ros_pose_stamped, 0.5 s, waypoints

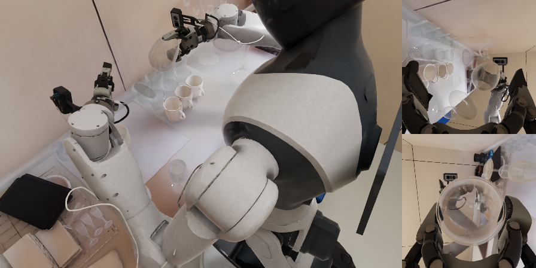R 486 -102 357, 42 89 -15, 8 -20 -98, 81. L 494 141 358, 71 -67 -22, 0 -31 95, 112. Camera -59 395 815, 38 -48 -79, -79 -62 0
right_pose: {position: {x: 0.4859, y: -0.1021, z: 0.3572}, orientation: {x: -0.750, y: 0.108, z: -0.193, w: 0.623}}
right_gripper: {position: 0.0806}
left_pose: {position: {x: 0.4939, y: 0.1410, z: 0.3582}, orientation: {x: 0.746, y: 0.225, z: 0.311, w: 0.544}}
left_gripper: {position: 0.1120}

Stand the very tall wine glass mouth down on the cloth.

right_pose: {position: {x: 0.5162, y: -0.1100, z: 0.3695}, orientation: {x: -0.669, y: 0.229, z: -0.230, w: 0.669}}
right_gripper: {position: 0.0608}
left_pose: {position: {x: 0.4847, y: 0.1294, z: 0.3684}, orientation: {x: 0.637, y: 0.308, z: 0.312, w: 0.634}}
left_gripper: {position: 0.1127}
